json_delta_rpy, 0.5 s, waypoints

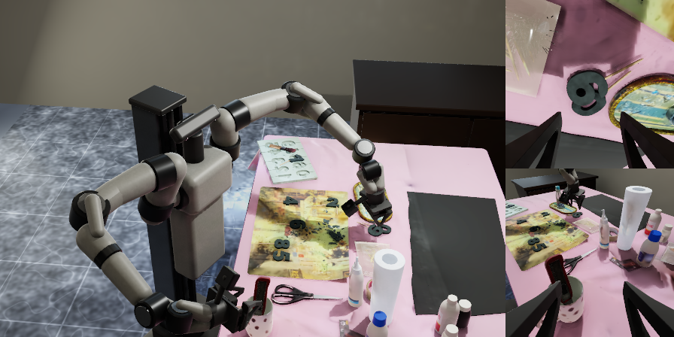R 421 -270 234, 18 95 -27, 98 -19 1, 57. L 454 381 65, 4 22 -98, -81 58 9, 54. Base. Camera 1006 -1073 1285, -48 67 -56, 81 58 0

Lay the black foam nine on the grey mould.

{"right": {"position": {"x": 0.3, "y": -0.4, "z": -0.1}, "rotation": {"roll": -0.4, "pitch": -0.2, "yaw": -0.2}}, "left": {"position": {"x": 2.1, "y": 5.2, "z": -4.9}, "grip": 0.62}}
